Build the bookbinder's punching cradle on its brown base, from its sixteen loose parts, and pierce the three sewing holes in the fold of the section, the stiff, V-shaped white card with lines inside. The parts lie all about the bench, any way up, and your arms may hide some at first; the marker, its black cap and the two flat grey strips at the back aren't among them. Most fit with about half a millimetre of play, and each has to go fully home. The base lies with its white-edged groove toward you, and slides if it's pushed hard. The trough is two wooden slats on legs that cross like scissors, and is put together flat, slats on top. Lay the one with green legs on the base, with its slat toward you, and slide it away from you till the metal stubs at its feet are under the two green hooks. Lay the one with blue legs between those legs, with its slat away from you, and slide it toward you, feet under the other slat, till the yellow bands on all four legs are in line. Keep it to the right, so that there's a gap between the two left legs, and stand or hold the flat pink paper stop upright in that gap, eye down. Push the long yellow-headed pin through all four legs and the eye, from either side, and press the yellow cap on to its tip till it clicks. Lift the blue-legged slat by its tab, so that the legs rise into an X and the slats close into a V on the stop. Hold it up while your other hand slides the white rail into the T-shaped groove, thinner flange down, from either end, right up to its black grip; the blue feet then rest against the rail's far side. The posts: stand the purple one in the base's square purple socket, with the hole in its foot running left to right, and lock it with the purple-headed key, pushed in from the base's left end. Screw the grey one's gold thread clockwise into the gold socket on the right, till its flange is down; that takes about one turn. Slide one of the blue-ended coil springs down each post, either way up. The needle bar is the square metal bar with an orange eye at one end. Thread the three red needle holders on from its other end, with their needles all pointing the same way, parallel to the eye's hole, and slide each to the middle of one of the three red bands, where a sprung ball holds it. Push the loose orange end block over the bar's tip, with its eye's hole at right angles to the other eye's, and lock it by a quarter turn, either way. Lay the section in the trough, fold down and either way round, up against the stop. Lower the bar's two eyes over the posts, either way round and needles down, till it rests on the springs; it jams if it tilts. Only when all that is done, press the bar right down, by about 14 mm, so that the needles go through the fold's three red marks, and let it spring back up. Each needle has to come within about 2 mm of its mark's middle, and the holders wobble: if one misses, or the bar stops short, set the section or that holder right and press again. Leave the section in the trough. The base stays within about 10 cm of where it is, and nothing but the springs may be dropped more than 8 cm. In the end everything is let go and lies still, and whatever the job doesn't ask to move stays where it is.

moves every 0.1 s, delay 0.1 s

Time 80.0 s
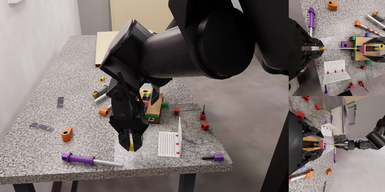C529 R499608428487537408401500514050e561534529 L490617382503597526599501485014e536511311

R497500502
R499489513 L500500502
R500479524 L501500505
R496484521 L501500504
R490490522508503502500 L501500505
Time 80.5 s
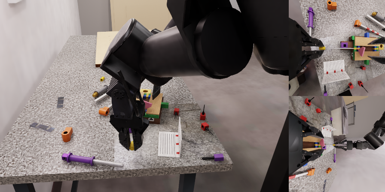C529 R500603433487537408401501514050e563530533 L490617383503597526599501485014e535511312

R487492529515503502500 L501500506
R485489524510503503500 L501500505
R484491523509503503500 L501500505
R484499529512503502500 L501500507
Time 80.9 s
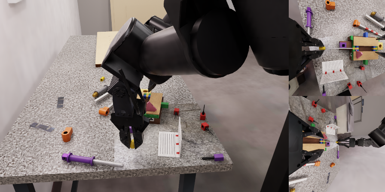C529 R497602442484550415401497517050e565522538 L491617385503597526599501485014e535512313

R478495533512503503500e505486509 L501500509
R478496532512503503500e505489507 L501500509
R477496533511504502500 L502500510
R477497534512504502500 L502500511
